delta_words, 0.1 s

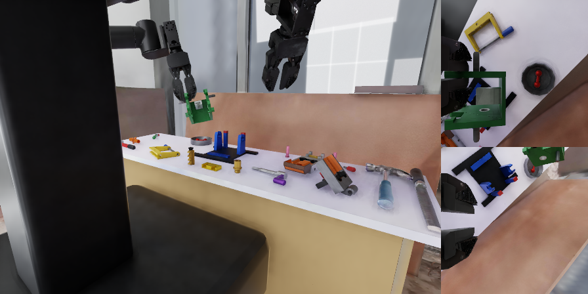R 171 -9 711, 0 77 64, 97 -15 19, 22. L -127 31 877, 21 96 -20, 98 -20 9, 10. Camera 231, 0 25 97, 100 0 0

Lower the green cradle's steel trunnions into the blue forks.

R left 23 up 2 away 10 tipnear 1 ccw 2 tipright 1 close 1 L right 11 up 6 near 17 tipnear 3 ccw 2 tipright 1 close 10
